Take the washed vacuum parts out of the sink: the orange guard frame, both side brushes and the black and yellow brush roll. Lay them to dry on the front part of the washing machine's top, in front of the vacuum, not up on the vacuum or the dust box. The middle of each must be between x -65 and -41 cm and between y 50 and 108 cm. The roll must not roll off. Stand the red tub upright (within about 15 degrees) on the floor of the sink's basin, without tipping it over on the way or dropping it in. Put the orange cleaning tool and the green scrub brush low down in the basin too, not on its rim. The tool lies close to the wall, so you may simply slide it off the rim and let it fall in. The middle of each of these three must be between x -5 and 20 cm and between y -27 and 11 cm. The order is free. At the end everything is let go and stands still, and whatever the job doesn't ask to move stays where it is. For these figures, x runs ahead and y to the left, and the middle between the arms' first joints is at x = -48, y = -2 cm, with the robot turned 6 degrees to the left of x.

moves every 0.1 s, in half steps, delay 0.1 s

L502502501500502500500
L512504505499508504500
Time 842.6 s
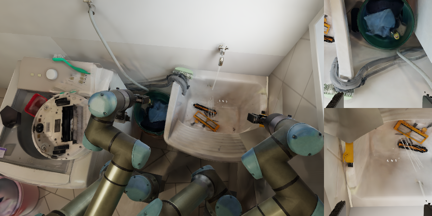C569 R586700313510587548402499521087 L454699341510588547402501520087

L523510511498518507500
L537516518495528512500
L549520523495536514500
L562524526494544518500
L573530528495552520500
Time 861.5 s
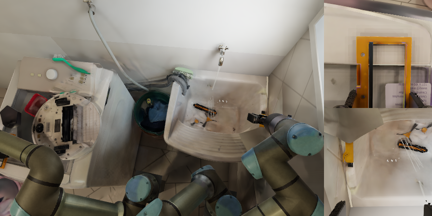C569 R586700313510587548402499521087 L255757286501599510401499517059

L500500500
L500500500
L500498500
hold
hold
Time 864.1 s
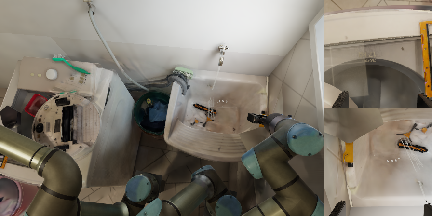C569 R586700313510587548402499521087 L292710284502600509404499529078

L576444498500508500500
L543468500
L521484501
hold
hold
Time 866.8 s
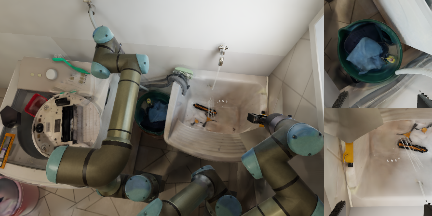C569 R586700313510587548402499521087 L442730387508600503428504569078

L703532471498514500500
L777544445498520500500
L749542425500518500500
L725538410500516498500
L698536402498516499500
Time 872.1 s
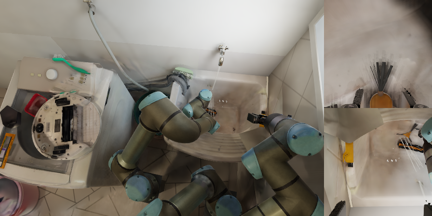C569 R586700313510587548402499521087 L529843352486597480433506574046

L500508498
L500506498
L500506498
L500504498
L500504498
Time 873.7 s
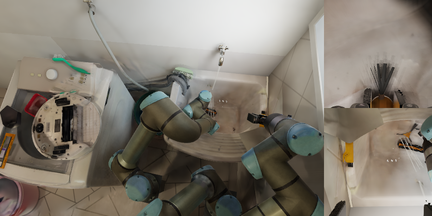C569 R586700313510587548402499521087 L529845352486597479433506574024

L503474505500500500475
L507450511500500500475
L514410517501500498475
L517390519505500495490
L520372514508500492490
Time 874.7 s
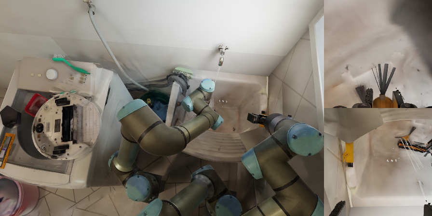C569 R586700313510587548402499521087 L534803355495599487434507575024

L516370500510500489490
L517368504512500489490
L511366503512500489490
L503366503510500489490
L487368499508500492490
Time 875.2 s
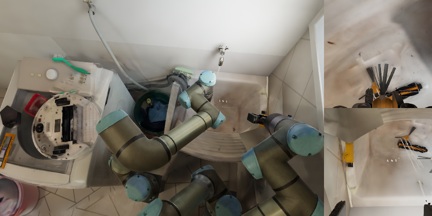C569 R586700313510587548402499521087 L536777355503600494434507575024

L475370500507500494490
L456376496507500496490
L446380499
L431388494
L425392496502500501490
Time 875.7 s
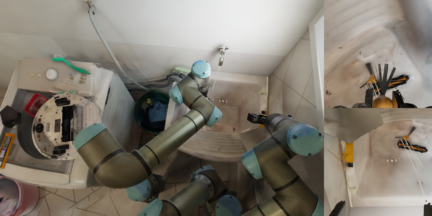C569 R586700313510587548402499521087 L528750354506600498434506575024

L418396493503500503490
L417396496503500505490
L416396494
L416396494501500504490
L416398494501500504490
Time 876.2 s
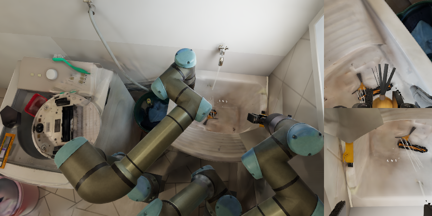C569 R586700313510587548402499521087 L510727352503600499434503575024

L416398494
L424408494503500503490
L435420495
L463454499
L484478500
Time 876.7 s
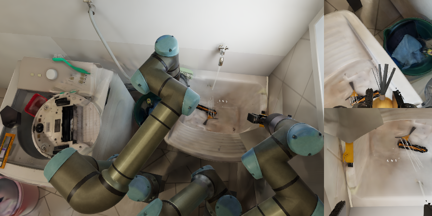C569 R586700313510587548402499521087 L493708350500600500434501575024

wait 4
L495498503
L478498512500498502490
L452500522500496502490
L424500533498492500490
L396502538498490500490
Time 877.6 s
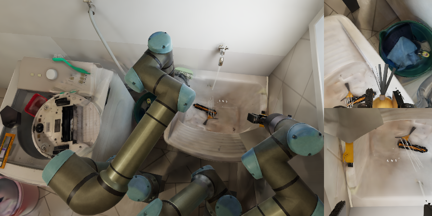C569 R586700313510587548402499521087 L487706353500600500433500574024

L372500542498486499490
L347502540500486500490
L325502535500484498490
L306502523500482500490
L288500509500480498490
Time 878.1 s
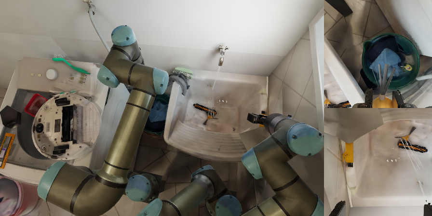C569 R586700313510587548402499521087 L455706361500600500425501567024

L274500492500480500490
L264502469500480498490
L260502446500478498490
L260502421500476498490
L265502397500476500490
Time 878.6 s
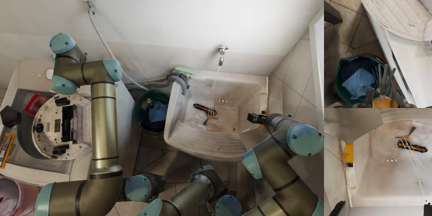C569 R586700313510587548402499521087 L397706353501600500415501552024

L274502374500478500490
L285502355502478500490
L304502340501478498490
L326504327501478498490
L347504319500480498490
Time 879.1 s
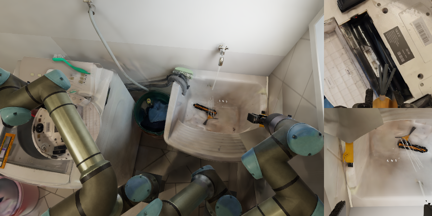C569 R586700313510587548402499521087 L350706321502600501407501536024

L370504316500482500490
L392502321502482500490
L415502329502484500490
L433502345502486500490
L451502366500488500490
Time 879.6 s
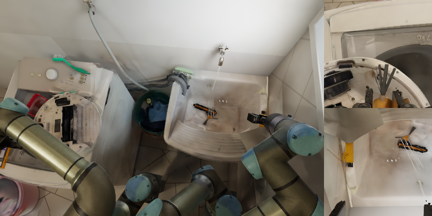C569 R586700313510587548402499521087 L328706285502600502403501524024

L465502389500490500490
L476502417500492500490
L486504450
L492504477
L497502495
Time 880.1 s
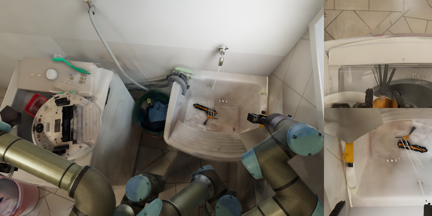C569 R586700313510587548402499521087 L322706264501600503402501518024

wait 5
L500514500
L501550504
L503600505
L513640503
L527664500
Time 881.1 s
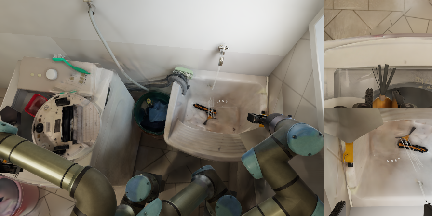C569 R586700313510587548402499521087 L322717264502600502402501518024

L540670494
L547660491
L547630489
L535586491
L517538496
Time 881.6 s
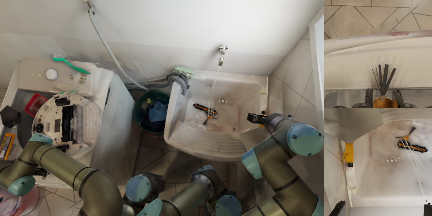C569 R586700313510587548402499521087 L330752263502600502402501518024

L504510499
L502500501
L502500501
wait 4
L500504500
L500506500
L500506500
L500504500
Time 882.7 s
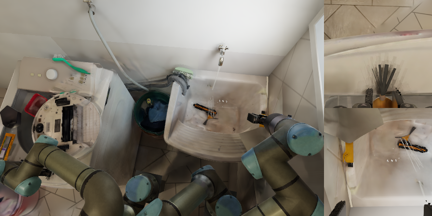C569 R586700313510587548402499521087 L331755262501600503402501518024

L500506500
L500508500
L500508500
L500506500
L500506500
L500506500
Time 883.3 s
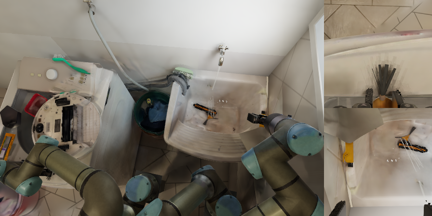C569 R586700313510587548402499521087 L331756262501600503402501518024

L500506500
L500506500
L500508500
L500506500
L500500500
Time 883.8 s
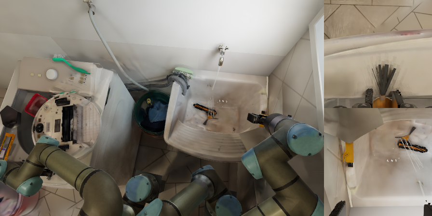C569 R586700313510587548402499521087 L331757262501600503402501518024

hold
hold
hold
hold
L498500500500500500522
L498498500500500502522
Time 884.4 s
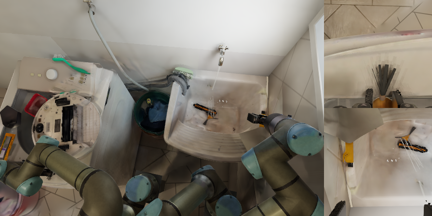C569 R586700313510587548402499521087 L331757262502600503402501518024

L498496500500500502522
L500494500500500500513
L502476500
L500454500
L499422504
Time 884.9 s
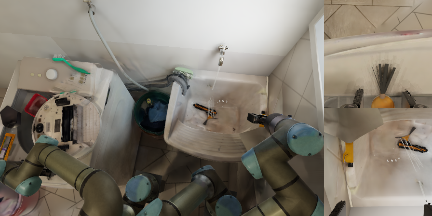C569 R586700313510587548402499521087 L331755262502600502402501518046

L498402507
L496388517
L496386524500502500500
L494386536500504500500
L494390543500506500500
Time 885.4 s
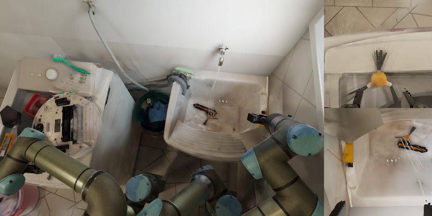C569 R586700313510587548402499521087 L331732266502600502402501519046

L492394549
L490396552500506500500
L490396552
L491396554500506498500
L493408545
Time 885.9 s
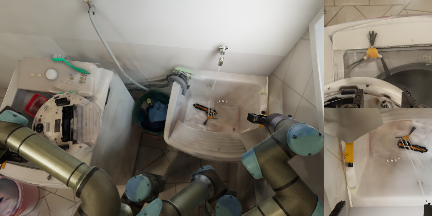C569 R586700313510587548402499521087 L329706278502600502403502523046

L494422541500504498500
L497458521
L498482511
hold
hold
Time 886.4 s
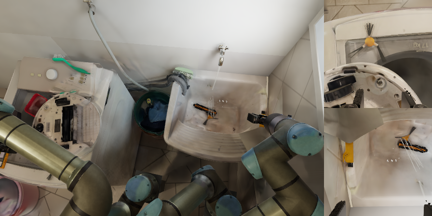C569 R586700313510587548402499521087 L328696283503600502403502525046

L501502506
L507506527500502500500
L517512560
L530520596500504500500
L544526627500504500500
L562532652500506500500
L583538671500506500500
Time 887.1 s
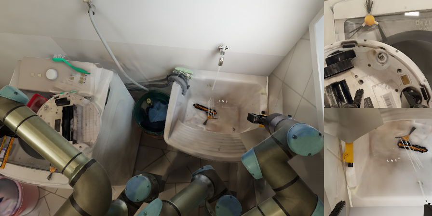C569 R586700313510587548402499521087 L334700301503600502404502527046

L609544685500508500500
L636546693502508500500
L665550696502508500500
L695554691502508500500
L723554678500508498500
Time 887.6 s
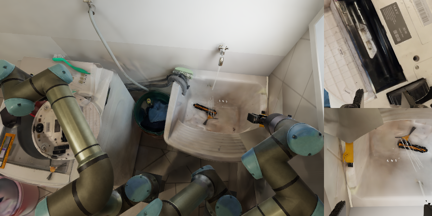C569 R586700313510587548402499521087 L363710344503600503405502533046

L747556658500510498500
L768558634500510498500
L786562607500510498500
L795560576500510498500
L799558544499510496500
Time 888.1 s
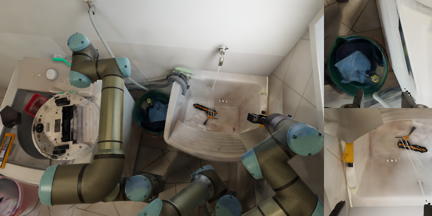C569 R586700313510587548402499521087 L428724377505600502408504540046

L793558511499510496500
L784556482497508497500
L769556457498508499500
L748550437498508499500
L724548421498508499500
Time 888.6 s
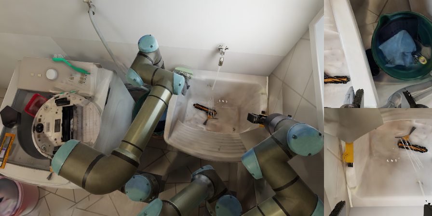C569 R586700313510587548402499521087 L491737373507600501412506546046

L695542413498506499500
L668538412498506499500
L636532417
L608526426498504500500
L576520442498504500500
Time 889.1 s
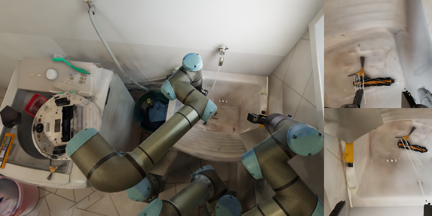C569 R586700313510587548402499521087 L525744356508600499414508550046

L545510466
L519506485
L505502497
hold
hold
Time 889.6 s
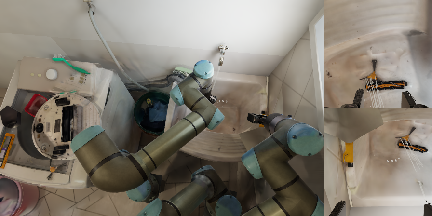C569 R586700313510587548402499521087 L533746350508600498414508551046

hold
L505512505
L525544517499506502500
L547592534495514505500
L569644545490522509500
L576688551488526509500
L574722548486528510500
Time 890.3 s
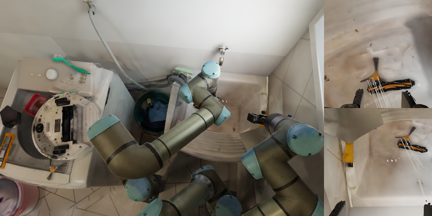C569 R586700313510587548402499521087 L542765356504600494419507558046

L565748540486530510500
L550756527484530510500
L534750512485528508500
L516720500485524508500
L504678493489518505500
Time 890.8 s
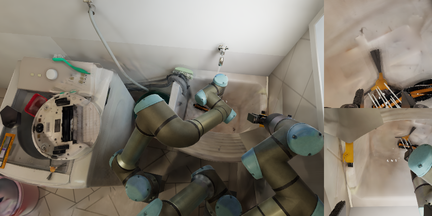C569 R586700313510587548402499521087 L553819362494598482433509574046

L501612494493512504500
L499550496498506500500
L502510501
hold
hold
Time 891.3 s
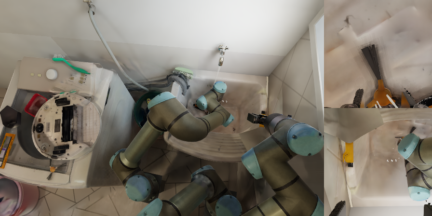C569 R586700313510587548402499521087 L554839361491597479438511578046

hold
L500504500
L500508500
L498514500
L498516500
L498514500
L498514499
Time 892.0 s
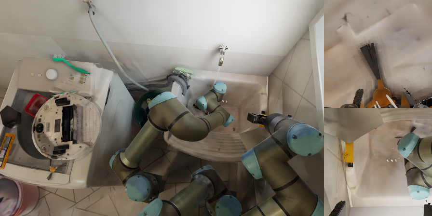C569 R586700313510587548402499521087 L554841361491597479438511578046

L498512500
L498514499
L497514497
L497514497
L498510499
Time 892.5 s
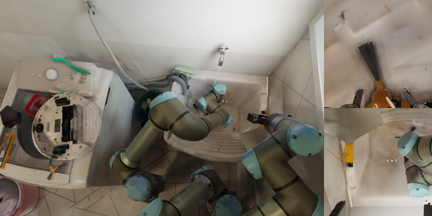C569 R586700313510587548402499521087 L554843361491597479439511578046

L498510499
L497510497
L498510499
L497510497
L500508498
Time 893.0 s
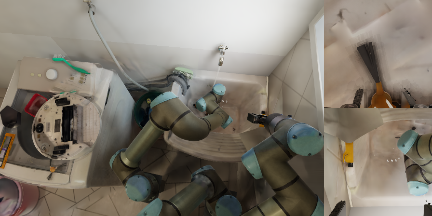C569 R586700313510587548402499521087 L553845361491597479439511578046

L500508498
L499508496
L500506498
L497506497
L498508499
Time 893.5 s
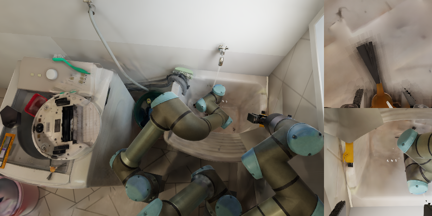C569 R586700313510587548402499521087 L553846360491597479439511578046

L498508499
L498506499
L500504498
L500506498
L500506498
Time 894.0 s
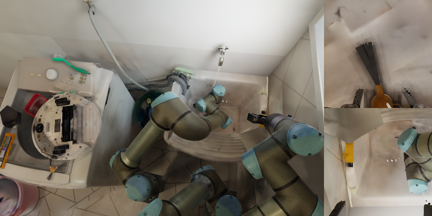C569 R586700313510587548402499521087 L553847360491597479439511578046

L498506499
L500506498
L500506498
L498504499
L498502499
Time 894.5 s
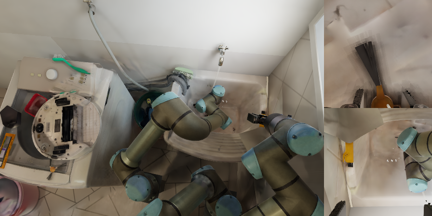C569 R586700313510587548402499521087 L553848360491597479439511578046

hold
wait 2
L500500500500500500460
L500498500500500500460
L500498500500500500460
L500498500498500500472
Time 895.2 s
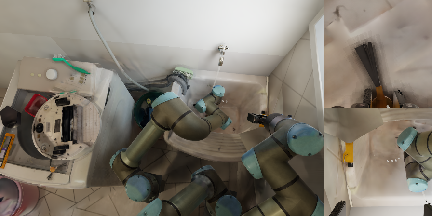C569 R586700313510587548402499521087 L553848360491597479439511578025

L494484485500500500477
L487472472500500500477
L486442466502500500477
L489422472
L492392483
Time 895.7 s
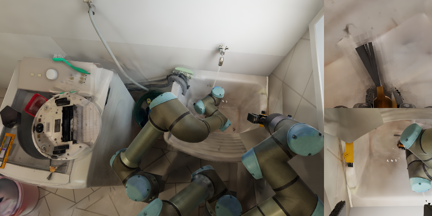C569 R586700313510587548402499521087 L550842355491597479438511578023

L495378495503500497490
L493368504506500492490
L484370504510500491490
L478370503510500491490
L478368503510502491490
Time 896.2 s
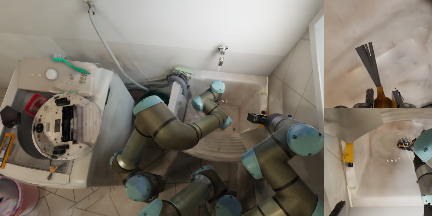C569 R586700313510587548402499521087 L548813354495598483439510578023

L478368503512500489490
L478370503512500489490
L478370503512500489490
L478370503510500491490
L472370503510500491490
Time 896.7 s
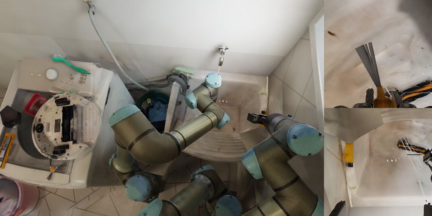C569 R586700313510587548402499521087 L543787354502600491440509579023

L467372502511500493490
L459374502509500494490
L452376499507502496490
L440382498505500497490
L435384497
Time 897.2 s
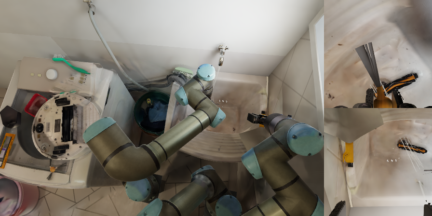C569 R586700313510587548402499521087 L533757354506600497440506580023

L427390495504500501490
L422392494
L418396493503500503490
L417398496501500504490
L416398494501500506490
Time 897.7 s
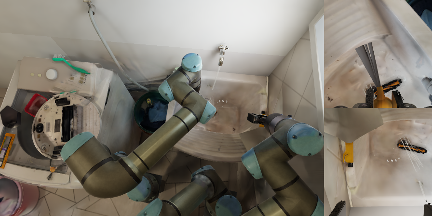C569 R586700313510587548402499521087 L517736353505600498440504580023

L416398494
L418396491503500503490
L416398494
L426408493503500503490
L435420495
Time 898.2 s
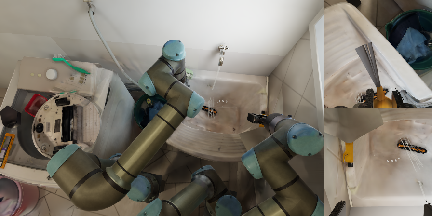C569 R586700313510587548402499521087 L497712351501600499440501580023

L464452496
L484478500
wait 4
L495498503
L480498511500498502490
L455500525500496502490
